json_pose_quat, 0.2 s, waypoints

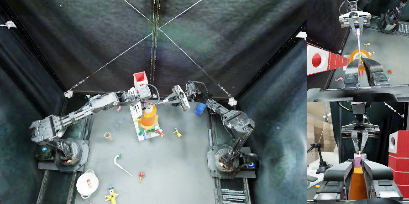R 243 -80 332, -39 87 31, 91 41 1, 9. L 207 15 348, 23 -67 -71, -95 -33 -1, 3. Camera -207 7 1226, 44 -2 -90, 4 -100 4
{"right": {"position": [0.243, -0.080, 0.332], "rotation": [0.677, -0.315, -0.495, -0.445], "gripper": 0.009}, "left": {"position": [0.207, 0.015, 0.348], "rotation": [0.220, 0.752, -0.537, 0.313], "gripper": 0.003}}

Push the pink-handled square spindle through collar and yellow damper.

{"right": {"position": [0.239, -0.076, 0.329], "rotation": [0.677, -0.315, -0.497, -0.443], "gripper": 0.000}, "left": {"position": [0.207, 0.016, 0.346], "rotation": [0.221, 0.752, -0.537, 0.312], "gripper": 0.000}}
